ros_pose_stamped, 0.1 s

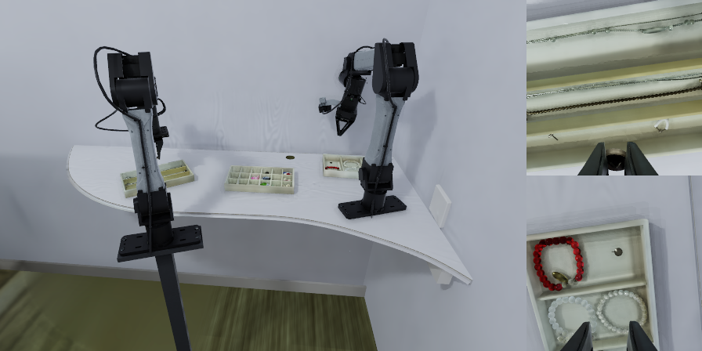R 287 -326 141, 7 16 -98, 88 -48 -1, 20. L 334 324 96, 2 0 -100, 13 -99 0, 12. Camera -669 202 561, 84 -21 -50, -24 -97 0
right_pose: {position: {x: 0.2868, y: -0.3259, z: 0.1415}, orientation: {x: -0.856, y: -0.509, z: -0.073, w: 0.050}}
right_gripper: {position: 0.0205}
left_pose: {position: {x: 0.3341, y: 0.3237, z: 0.0958}, orientation: {x: 0.998, y: 0.066, z: 0.012, w: 0.000}}
left_gripper: {position: 0.0122}

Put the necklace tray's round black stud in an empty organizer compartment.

right_pose: {position: {x: 0.2882, y: -0.3240, z: 0.1307}, orientation: {x: -0.833, y: -0.548, z: -0.063, w: 0.045}}
right_gripper: {position: 0.0200}
left_pose: {position: {x: 0.3256, y: 0.3026, z: 0.1047}, orientation: {x: 0.999, y: 0.048, z: 0.022, w: 0.001}}
left_gripper: {position: 0.0067}
